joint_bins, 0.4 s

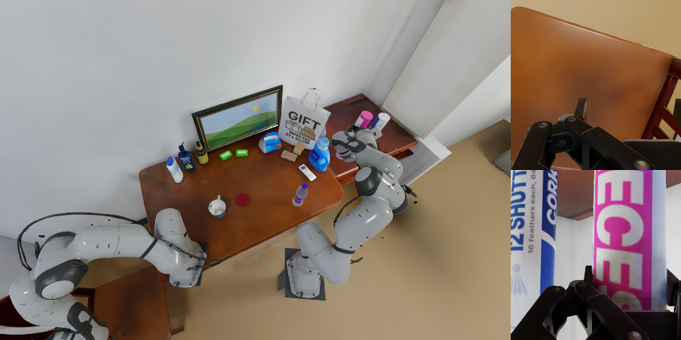R joints 125 -46 -138 -102 11 202 -40, 781 -627 252, 87 -20 -44, 23 97 2, 66. L joints 109 49 30 -117 -57 153 143, -451 644 -77, -3 5 -100, -62 78 5, 89. Camera -197 -36 1244, 52 2 -85, 7 -100 2

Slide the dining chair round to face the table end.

128 123 128 129 127 131 127 158 165 176 113 178 121 132 135 255
